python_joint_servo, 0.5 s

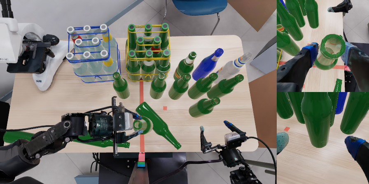R joints -53 63 -9 90 51 2 39, 195 -285 152, 88 23 -40, 25 -97 0, 92. L joints -54 -66 65 128 -73 -28 33, 192 4 317, 4 -85 -53, -100 -6 2, 33. Camera 155 -4 873, 25 2 -97, -1 -100 -2
right.servo_j([-0.920, 1.091, -0.150, 1.566, 0.886, 0.032, 0.677])
right.gripper.move(0.092)
left.servo_j([-0.938, -1.160, 1.139, 2.239, -1.275, -0.489, 0.574])
left.gripper.move(0.033)

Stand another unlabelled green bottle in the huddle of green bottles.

left.servo_j([-1.037, -0.826, 1.175, 2.115, -1.284, -0.278, 0.729])
left.gripper.move(0.000)
